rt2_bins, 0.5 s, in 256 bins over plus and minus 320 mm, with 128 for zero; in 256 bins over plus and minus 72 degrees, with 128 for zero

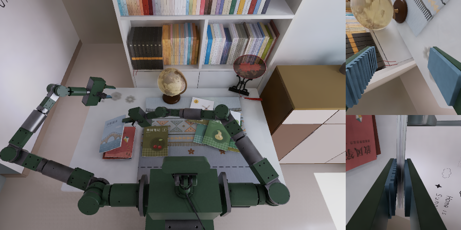R 470 341 158, 6 92 -39, 1 39 92, 7. L 568 401 318, 54 -54 -65, -46 46 -76, 55. Camera -191 36 1191, 56 1 -83, 0 -100 -1

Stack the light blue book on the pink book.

0 127 118 105 127 128 127 255 128 128 128 128 128 128 95
